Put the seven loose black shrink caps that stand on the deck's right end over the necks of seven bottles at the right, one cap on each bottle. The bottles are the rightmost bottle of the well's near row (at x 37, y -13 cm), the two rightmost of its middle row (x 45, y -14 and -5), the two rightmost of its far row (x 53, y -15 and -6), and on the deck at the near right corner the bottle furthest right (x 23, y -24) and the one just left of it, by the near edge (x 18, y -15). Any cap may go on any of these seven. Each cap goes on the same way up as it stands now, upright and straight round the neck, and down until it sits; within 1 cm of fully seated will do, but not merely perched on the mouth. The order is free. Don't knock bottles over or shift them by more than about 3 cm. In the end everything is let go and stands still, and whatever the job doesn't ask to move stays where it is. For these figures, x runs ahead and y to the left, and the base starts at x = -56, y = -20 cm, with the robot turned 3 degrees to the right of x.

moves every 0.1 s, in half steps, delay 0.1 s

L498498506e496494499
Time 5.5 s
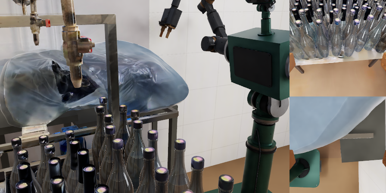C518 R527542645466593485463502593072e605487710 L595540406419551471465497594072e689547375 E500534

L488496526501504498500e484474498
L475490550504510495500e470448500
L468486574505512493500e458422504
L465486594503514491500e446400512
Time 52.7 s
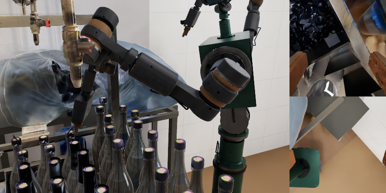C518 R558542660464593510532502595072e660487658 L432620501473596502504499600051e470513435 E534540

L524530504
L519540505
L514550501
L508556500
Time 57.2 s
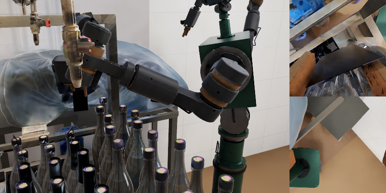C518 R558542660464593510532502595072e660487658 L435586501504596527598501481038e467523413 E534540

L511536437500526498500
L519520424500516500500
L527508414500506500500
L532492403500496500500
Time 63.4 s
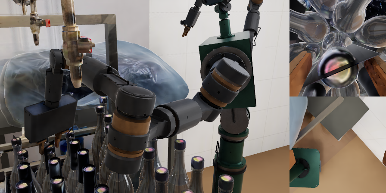C518 R558542660464593510532502595072e660487658 L428601429478596517560500580051e493544359 E534540

hold
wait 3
L488488507503498505500
L476478515506498510500
L469470525507498512500
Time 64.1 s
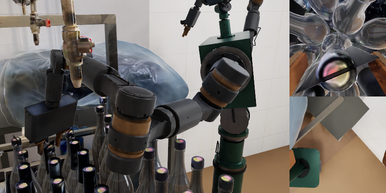C518 R558542660464593510532502595072e660487658 L427600429476596518560500580051e493544359 E534540

L463464532509498513500
L465466543509500513500
L468472554508500510500
L478484565504500507500
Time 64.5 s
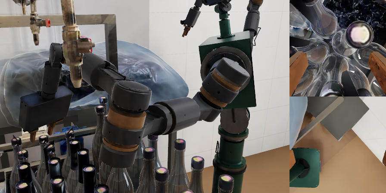C518 R558542660464593510532502595072e660487658 L419593437468592524559500581051e490541362 E534540

L486492573503500505500
L497510580499498498500
L505522581494496490500
L514536578486492480500
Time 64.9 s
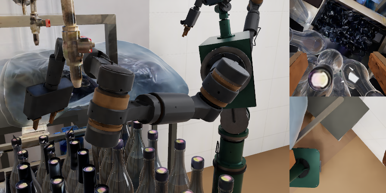C518 R558542660464593510532502595072e660487658 L417593456467591524557500582051e480535375 E534540

L517546572480488472500
L520552561478484466500
L525556549475480459500
L527556540478480455500
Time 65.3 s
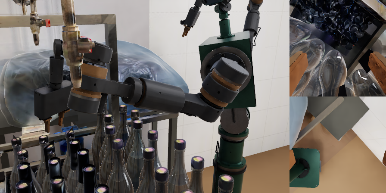C518 R558542659464593510532502595072e660487658 L421602467487599508547499588051e470529396 E534540

L531554534480480456500
L539552534480482456500
L545552534482486454500
L544544529485490459500
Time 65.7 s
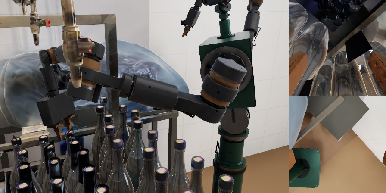C518 R558542660464593510532502595072e660487658 L428614474522597493533499594051e463533422 E534540

L541538527490490467500
L531528518493494478500
L520518511495498486500
L509508506498498493500
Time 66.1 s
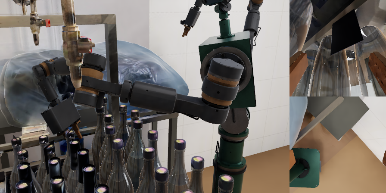C518 R558542660464593510532502595072e661487658 L436621479544589488527500596051e462543438 E534540

L501504502
hold
hold
hold
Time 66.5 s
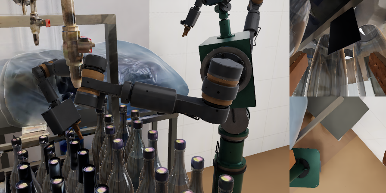C518 R558542660464593510532502595072e661487658 L436621479546588488527500596051e462545440 E534540

L516516500
L531534501
L532550496
L531560493
L524550494
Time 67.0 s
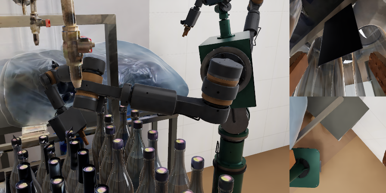C518 R558542660464593510532502595072e661487658 L442630480545588488527499596051e461546436 E534540

L516536494
L509520496500498500495
L505508497500498500495
L500502498500500500489
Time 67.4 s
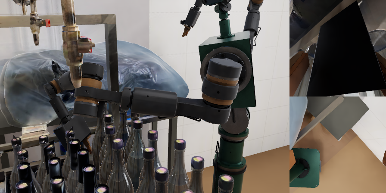C518 R558542660464593510532502595072e661487658 L445637479546588488526499597047e461549434 E534540

L500500500500500500489
L500500500500500500489
L500500500500500500489
L500500500500500500489
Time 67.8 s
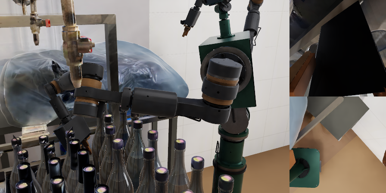C518 R558542660464593510532502595072e661487658 L445637479546588488526499597037e461549433 E534540

L500500500500500500495
L498490500500502500495
L499478498500504500495
L491456496500514500505
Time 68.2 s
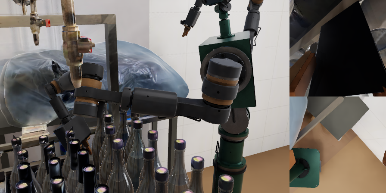C518 R558542660464593510532502595072e661487658 L446635478546588487527500596036e461547434 E534540

L481438493500524500500
L479418487502536500500
L482404479502546500500
L494398474500546502500
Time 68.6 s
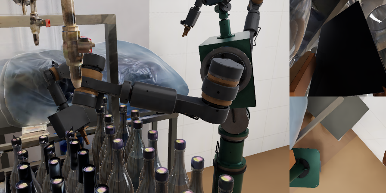C518 R558542660464593510532502595072e661487658 L442621474543587477548499588036e462541435 E534540

L508396469500546502500
L517396465501546502500
L522398462502542500500
L517404463500536500500
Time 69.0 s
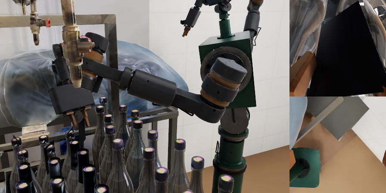C518 R558542660464593510532502595072e661487658 L445599467532588464576499565036e464527431 E534540

L512410466501534502500
L502428474501526502500
L493444480500518500500
L478456480500518500500
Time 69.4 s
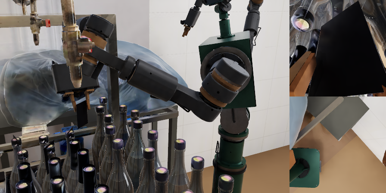C518 R558542660464593510532502595072e661487658 L447581461522588458589500545036e468517424 E534540

L468464480502516500500
L452478470500520500500
L436492460500524500500
L433508455500524500500
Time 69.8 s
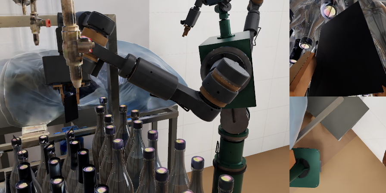C518 R558542660464593510532502595072e661487658 L436574453513588455596500528036e468516422 E534540

L429520452500524500500
L449520463500516500500
L469516476500510500500
L484508488
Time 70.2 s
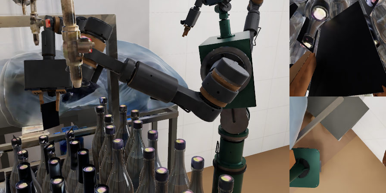C518 R558542660464593510532502595072e661487658 L425578446507588453599500515037e468519420 E534540

L497502497
hold
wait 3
L495502497
L489506493
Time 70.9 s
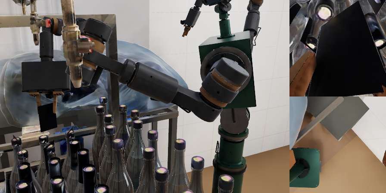C518 R558542660464593510532502595072e661487658 L423578445506588453599500514037e467520419 E534540

L489508493
L489508493
L489510493
L489512493
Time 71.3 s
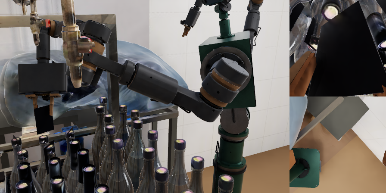C518 R558542660464593510532502595072e661487658 L421580443506588453599500513037e467521420 E534540

L491514496498500500500
L495514497
L499512498
L500508500
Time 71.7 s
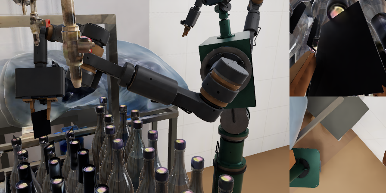C518 R558542660464593510532502595072e661487658 L419583442507588453599500514037e466522420 E534540

L500506500
L500506500
L500506500
L500506500
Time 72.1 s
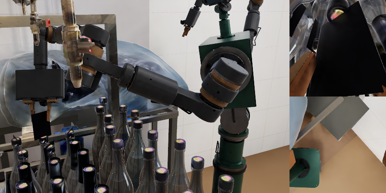C518 R558542660464593510532502595072e661487658 L419584442506588453599500514037e466523420 E534540

L500508500
L500512500
L500516500
L500518500
